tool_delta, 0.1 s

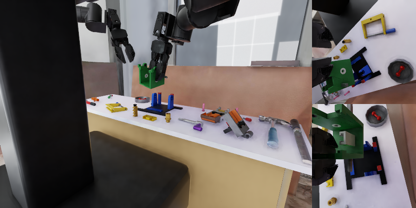R -3 66 765, -20 98 9, 69 21 -70, 10. L -144 -13 835, 35 86 -38, 89 -17 42, 20. Camera 231, 0 25 97, 100 0 0

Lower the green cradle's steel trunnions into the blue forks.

R512516509485491493490 L500500500500500500501
